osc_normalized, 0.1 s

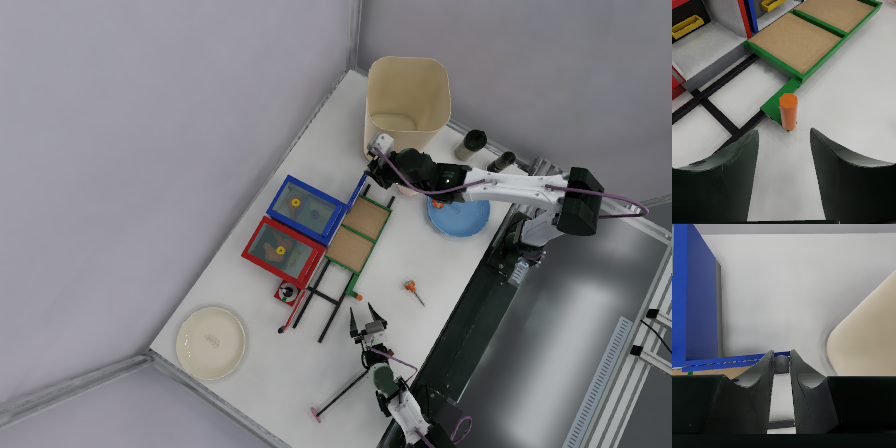R 497 -216 153, 87 0 -50, 0 -100 0, 13. L 306 122 63, 73 -65 -20, -67 -74 -2, 48. Camera 405 95 986, 10 -15 -98, -84 -54 0

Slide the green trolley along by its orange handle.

[0.000, 0.000, 0.000, 0.000, 0.000, 0.000, 1.00, 0.012, -0.019, -0.004, -0.002, -0.004, -0.014, -0.12]
